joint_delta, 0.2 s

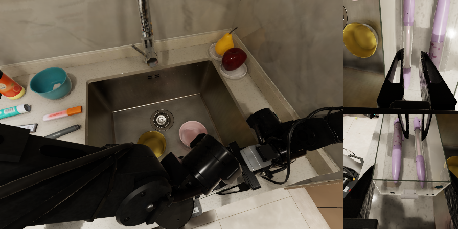R joints 18 115 -67 16 62 -92, 286 -73 28, -29 89 -34, 95 31 0, 70. L joints -60 114 -76 19 30 26, 272 3 27, 22 -17 -96, -94 -30 -17, 16. Camera 228 33 429, 50 0 -87, 0 -100 0

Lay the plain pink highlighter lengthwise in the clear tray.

R500500500500500500493 L474425456621506476499
